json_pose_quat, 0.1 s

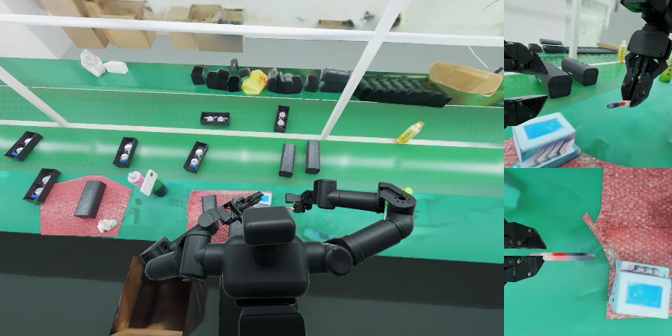R 293 -210 93, -1 20 -98, 100 -1 -1, 10. L 344 -6 158, 54 -76 -37, -34 20 -92, 31. Camera -43 37 1244, 46 0 -89, 0 -100 0
{"right": {"position": [0.293, -0.210, 0.093], "rotation": [0.075, -0.708, -0.699, -0.070], "gripper": 0.010}, "left": {"position": [0.344, -0.006, 0.158], "rotation": [0.129, -0.314, 0.764, -0.548], "gripper": 0.031}}

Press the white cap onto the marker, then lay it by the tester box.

{"right": {"position": [0.275, -0.194, 0.086], "rotation": [0.068, -0.710, -0.697, -0.068], "gripper": 0.000}, "left": {"position": [0.344, 0.023, 0.163], "rotation": [0.128, -0.313, 0.763, -0.550], "gripper": 0.032}}
